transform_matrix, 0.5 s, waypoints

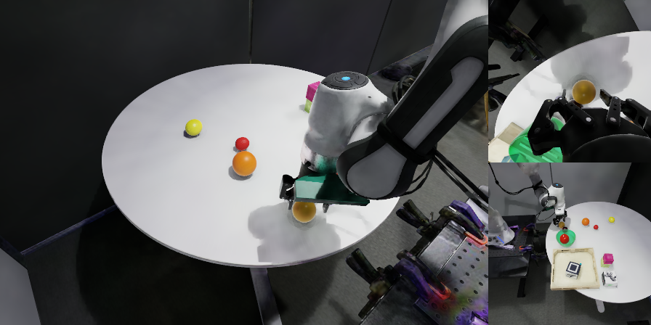R 434 134 43, 0 1 -100, 68 73 0, 82. Camera 215 512 603, 55 -45 -70, -62 -78 1
matrix: -0.732 0.681 -0.003 0.434 0.681 0.732 0.009 0.134 0.008 0.005 -1.000 0.043; gripper: 0.082

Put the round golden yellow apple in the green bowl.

matrix: -0.730 0.683 -0.002 0.438 0.683 0.730 0.001 0.135 0.002 -0.001 -1.000 0.028
